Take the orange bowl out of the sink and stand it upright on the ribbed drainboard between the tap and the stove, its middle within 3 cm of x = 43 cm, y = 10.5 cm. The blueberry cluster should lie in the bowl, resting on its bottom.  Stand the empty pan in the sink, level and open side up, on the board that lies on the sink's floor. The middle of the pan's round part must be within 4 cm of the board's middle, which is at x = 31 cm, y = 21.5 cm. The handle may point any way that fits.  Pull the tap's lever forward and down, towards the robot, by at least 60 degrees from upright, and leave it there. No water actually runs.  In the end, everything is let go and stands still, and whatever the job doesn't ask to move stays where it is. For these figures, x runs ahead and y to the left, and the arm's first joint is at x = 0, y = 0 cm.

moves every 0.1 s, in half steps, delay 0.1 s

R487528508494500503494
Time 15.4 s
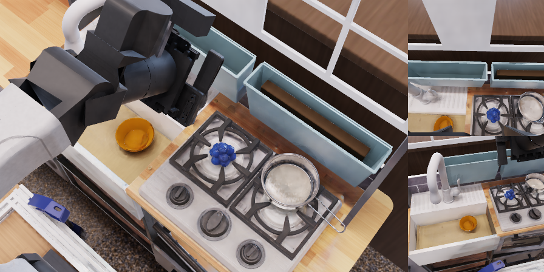C563 R491657347547565560579500438074

R477554516491502508494
R457602530482504515484
R442646537476506523492
R438676540468508526481
R438680538466512526495
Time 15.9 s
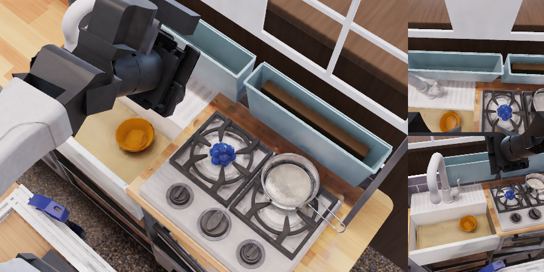C563 R484669353542571556580500440049

R444670539471514521482
R446662540475514519500
R457664532482514515487
R466670525486514513500
R480664512491512508495
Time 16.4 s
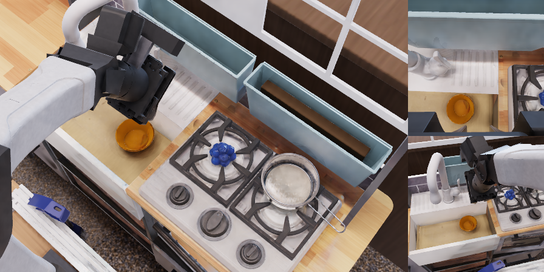C563 R471704361531587539578500438021

R489652508496510503505
R495616507502506500500
R500586510506504497500
R500548512508504497500
R499528508506502497500
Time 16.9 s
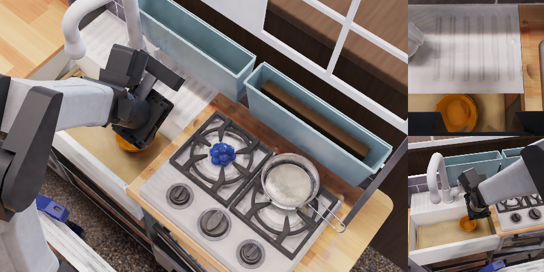C563 R470725362531588536576500436027

R496520499
R494522489
R491524481492502501500
R490526477490502502500
R490524477490502502500
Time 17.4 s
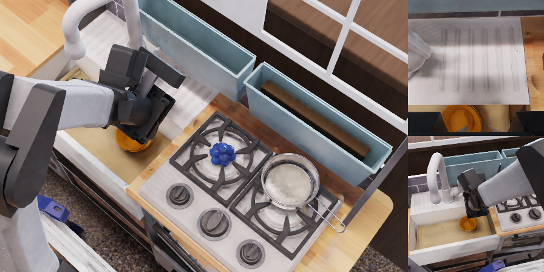C563 R470725364533586539576501435027

R492518481492502501500
R498508490
R501502496
hold
hold
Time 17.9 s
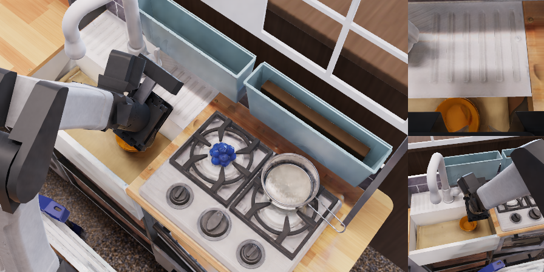C563 R470727362533587536576499435027

R500526498
R500552498
R500562500
R500556502
R504524513508500499500
R506502521512500498500
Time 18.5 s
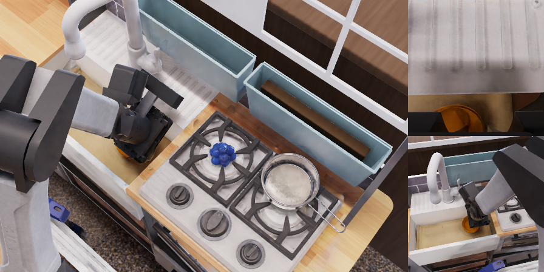C563 R469738360531589533576498435027

R505498515508500499474
R504498511506500499474
R504498509504498499487
R500502500500498500490
R500502498500498500490
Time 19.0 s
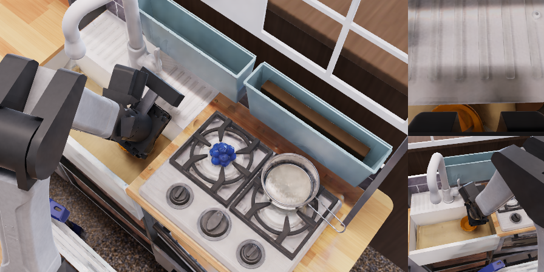C563 R470737362533587536575499434011

R500502498500498500490
R500472500
R498444500
R498426500
R498416500500498500491
R500438502500498498494
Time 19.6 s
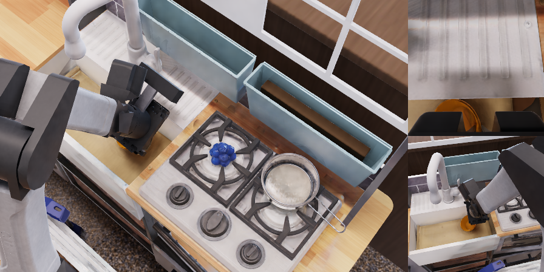C563 R469730362532587537575500434004

R500460502
R501472506
R502474512
R505472517506500497496
R506470521508500497496
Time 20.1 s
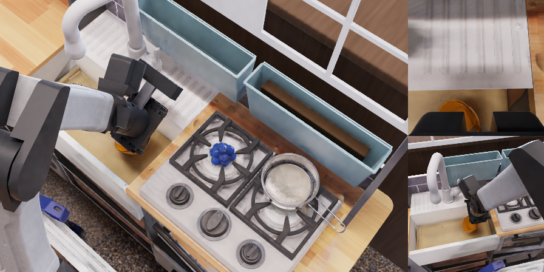C563 R468729360531589533576498434004

R506470521508500497496
R505476517508500497496
R502486510
hold
R500504498
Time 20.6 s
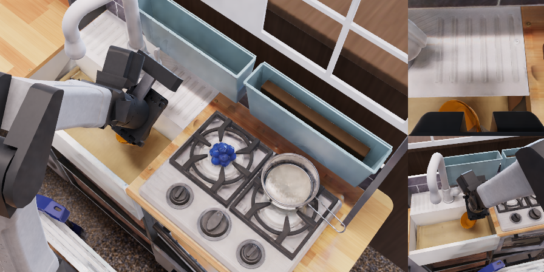C563 R469725363532587537576500435004

R500504498
R500504498
R500504498
R500504498
R500504498
R500504498
R500504498
R500504498
R508474488505510503496
R515444481509522506496
R526402473518538511496
R535372467527552513496
R541392478531564517496
R537422493532568521496
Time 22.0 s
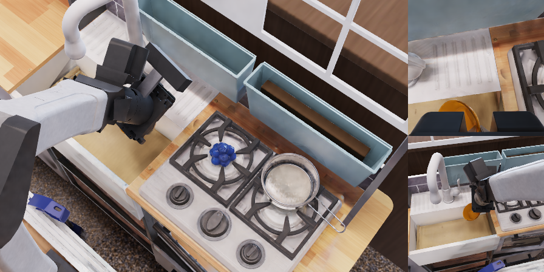C563 R475708359538583541560511421004

R535468516533572524496
R537494526533576526496
R543508537537578524496
R550514552540580521496
R548528552535564516496
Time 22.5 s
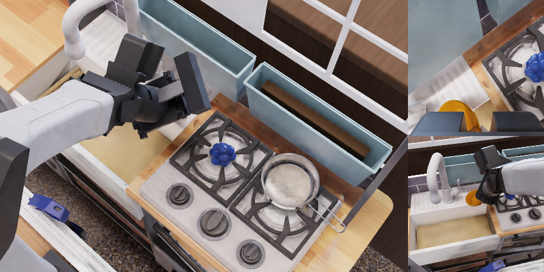C563 R480706363545581537520532407004

R546536551528548509497
R540534541521530504496
R532530531516518501496
R525514524514512499497
R519508515510508498496
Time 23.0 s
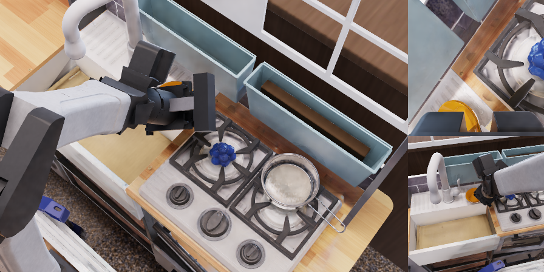C563 R485713369548580537502541409004

R513506506506506499496
R511506502504506499496
R510508500502506502520
R508510499502506502520
R506510497500504502519
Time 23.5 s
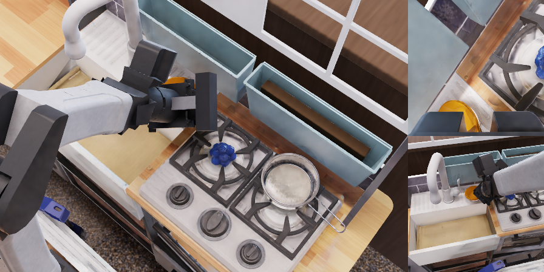C563 R486712370549578538500543410025

R503508495
R501506496
R499506496
R497506496
R497504496
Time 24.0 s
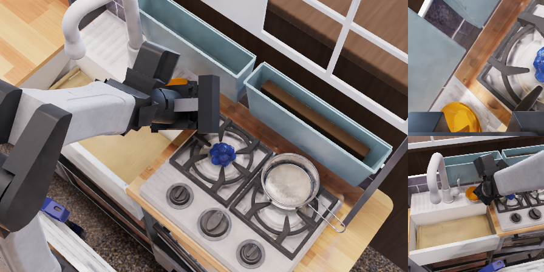C563 R487713370550578537499544410024

R497502496
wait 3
R496474491
R493450483
R495430472
R502416469498498500500
R529422450486492503500
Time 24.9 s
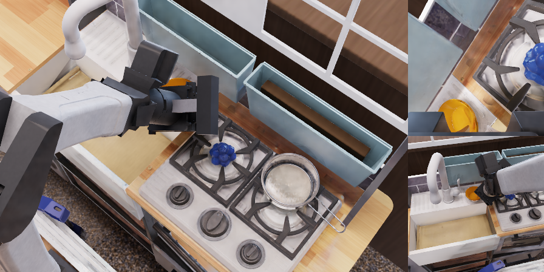C563 R487708366550579536497543410024

R552436429474486505500
R580444402463478507500
R588450380455472508500
R592456371455468510500
R592468371457468512500
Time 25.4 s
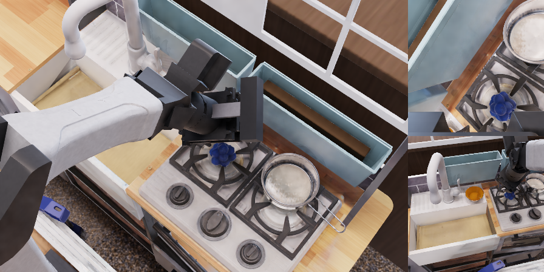C563 R506696349547585523498527404024

R593490375464470513500
R593502377472472513500
R590504394481474509500
R589500409491476506500
R570494440496478503500
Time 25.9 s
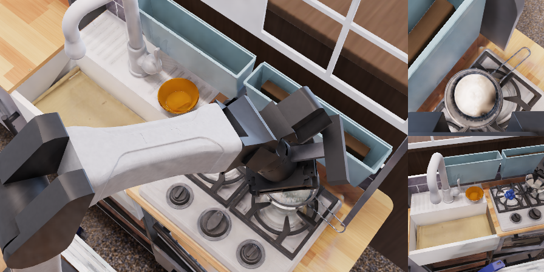C563 R529697323541591511502511401024

R552490464500480500500
R526488487500482500500
R509488502500486500500
R500488510500488502500
R502488510500490500500
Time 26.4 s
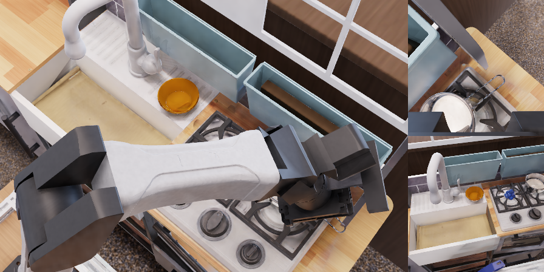C563 R535697317540591512507511401024

R502488510502492500500
R504488509502492500500
R504490509
R503492508
R499498504
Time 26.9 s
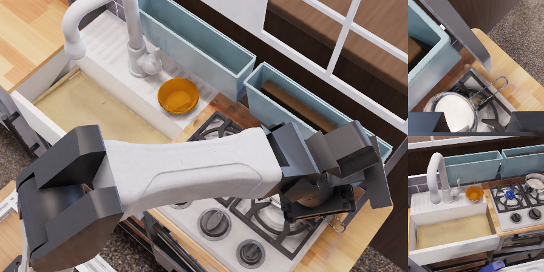C563 R536696318540591515510512401024

R496502503
R496504501
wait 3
R503526504
R505552505
R505566505
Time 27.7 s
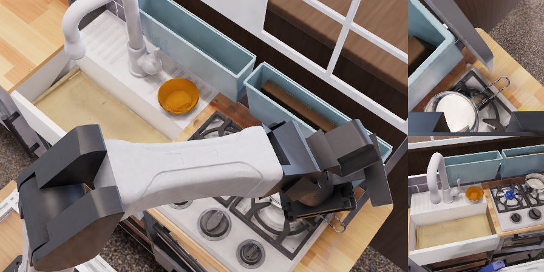C563 R536697318539591515511512401024

R500568502
R502544502
R509518502501502494500
R513502504502502491500
R511502502501502494500
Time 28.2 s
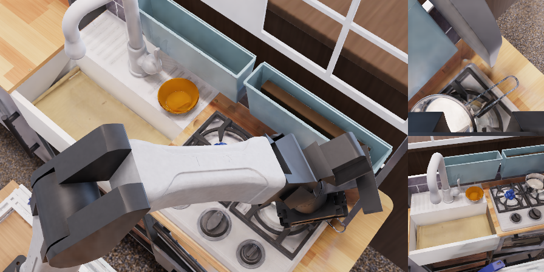C563 R536706319538592515511511401024

R506502499501504496476
R502504498500504498476
R500504498500502498489
R497504496500502500495
R497504496500502500495
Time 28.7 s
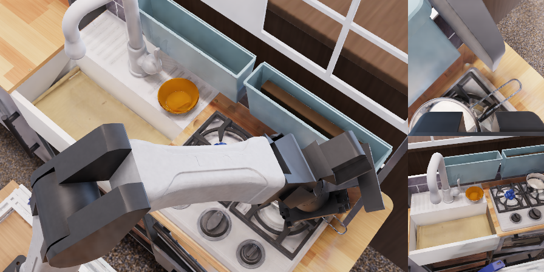C563 R537706319539591515511512401006

R495502497500502500495
R489476494
R484448489
R477432486
R475416486
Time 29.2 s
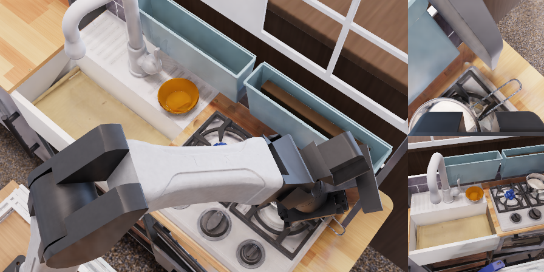C563 R534705318537592514511511401006

R488422492
R501436496503500493495
R510452500503500493495
R512460500503500493495
R513460502503500493495
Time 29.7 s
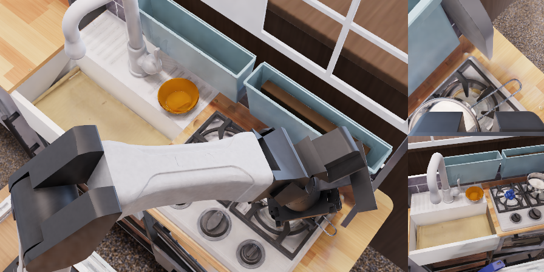C563 R531700317536592514511511401006

R516460501502500491495
R515462503502500491495
R510472500503500493495
R502484500
R500496498
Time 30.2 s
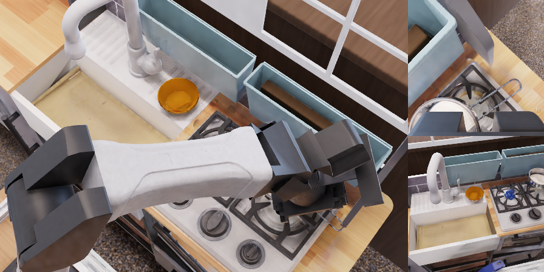C563 R533695318539591515511512401006

hold
R500504500
hold
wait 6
R471504507500486500495
R442504515500470500495
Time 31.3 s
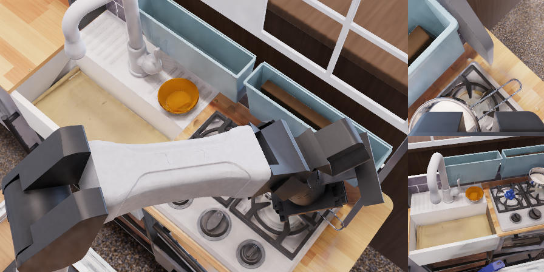C563 R533695318539591515511512401006

R393504526500448500495
R357500540502428502495
R340496560506424501495
R340496570506426501495
R344504579504442501495
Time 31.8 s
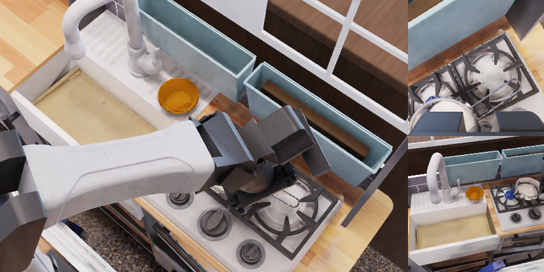C563 R508694325531591528546512412006

R347508585503458504495
R354512592503476504495
R362512592501494504495
R373512594500506502495
R379510595500514502495
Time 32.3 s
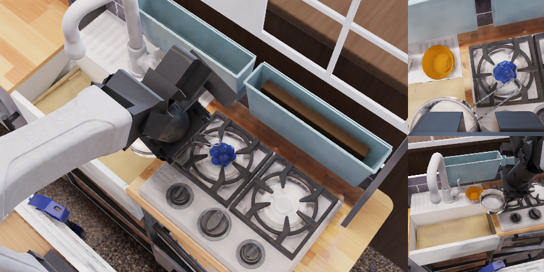C563 R478693345521591537568513428006

R387512592500518500495
R397514594500520500495
R421528581502520500495
R441542566502520500495
R468574538500520500495
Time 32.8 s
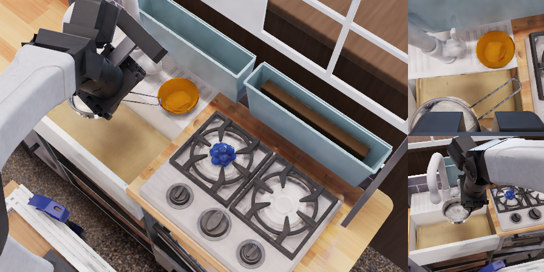C563 R455696362521591536568513428006

R485596527500516498495
R497618515502512498495
R497632505502508500495
R496634503502506500495
R500626510506504499495
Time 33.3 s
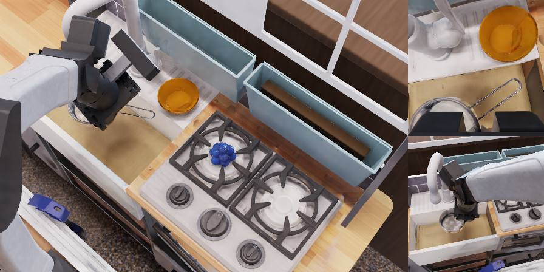C563 R454716363523592531564510424006

R501612518510504498495
R501600518512502498495
R501578516510502498495
R500562512510502498495
R500538510508502499495
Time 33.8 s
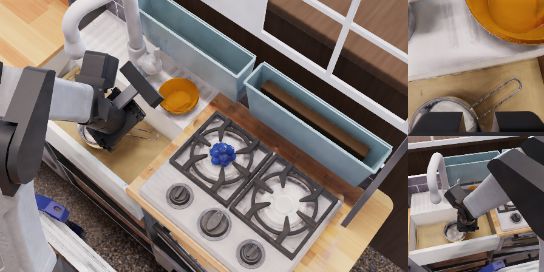C563 R454734364524592533563511423006

R499524504506502499495
R497518496
R496518491
R495518485496502501516
R495518483496502501516
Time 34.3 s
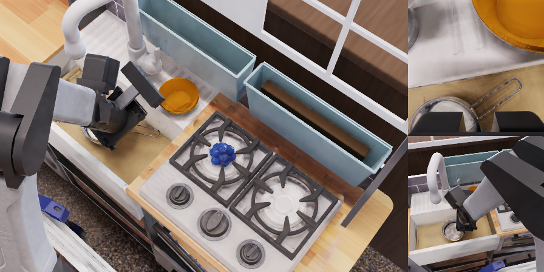C563 R454735366524590536563514424006

R496512487496502501516
R497508492
R499504496
hold
hold
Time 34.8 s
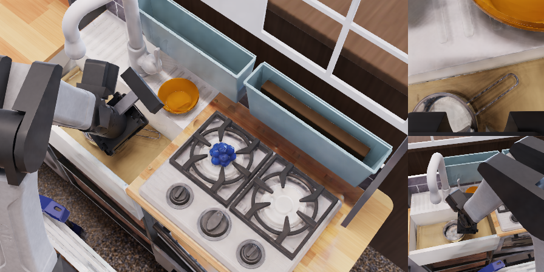C563 R454737365524590535563513423022

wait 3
R500466500
R500432500
R502386500
R504348509
R516342507507502495500
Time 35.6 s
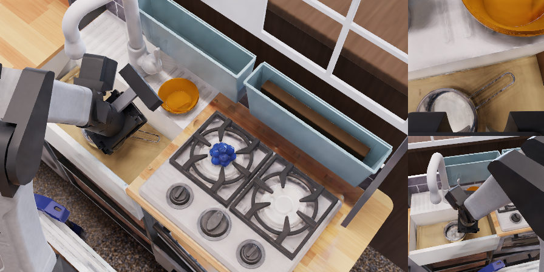C563 R454726364524591534562512423022

R525360491503504493500
R556388459497510484518
R584404438493514475518
R624416424498520466522
R649422424501522459510
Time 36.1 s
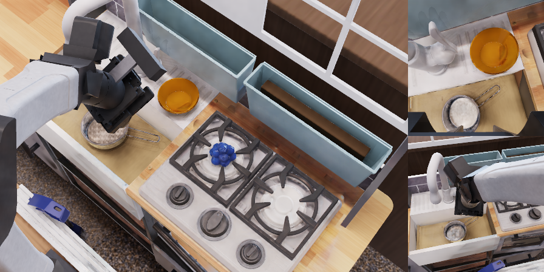C563 R464704362535586537558511419044

R663446422503518459514
R664472419501516461500
R650488430502510465508
R637488447504506469500
R606478470509500472505
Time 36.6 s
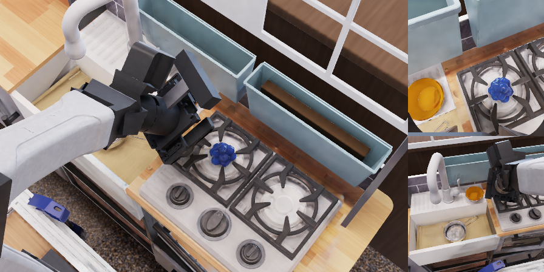C563 R494701346557577529545500411061

R583474487510496476500
R547480502507492482500
R523486506504490489500
R509490506503492495500
R505494503502494498500
